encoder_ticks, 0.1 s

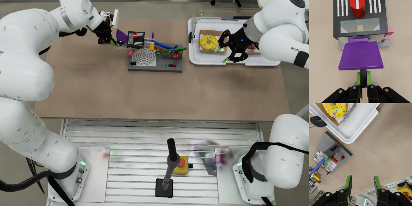R joints -110 48 128 -145 -17 127 81, 405 -243 200, 6 42 -91, -72 -61 -33, 48. L joints -21 0 13 -124 -31 127 104, 533 242 118, -1 -39 -92, -100 3 0, 13. Camera -208 25 1051, 42 1 -91, 2 -100 0
794,2594,3507,393,1851,3494,2973,48,1811,2048,2194,635,1699,3497,3232,13

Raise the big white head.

794,2594,3507,393,1851,3494,2973,48,1805,2040,2187,656,1700,3470,3204,0
